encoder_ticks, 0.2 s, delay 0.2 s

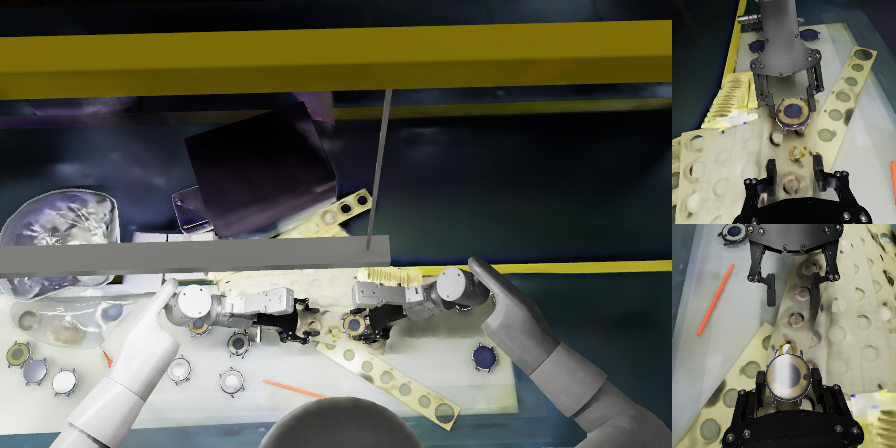R joints 28 44 -50 -99 11 24 60, 340 -45 68, -5 69 -72, 100 5 -2, 47. L joints -20 44 42 -92 -18 7 -60, 345 53 80, -2 -84 -54, -100 2 0, 39. Camera 79 12 1181, 40 -2 -92, -5 -100 0
2362,2543,1480,920,2177,2316,2727,47,1817,2546,2530,1001,1839,2130,1368,39

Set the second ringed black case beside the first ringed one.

2387,2507,1463,932,2161,2325,2728,41,1804,2555,2549,1000,1825,2127,1380,39
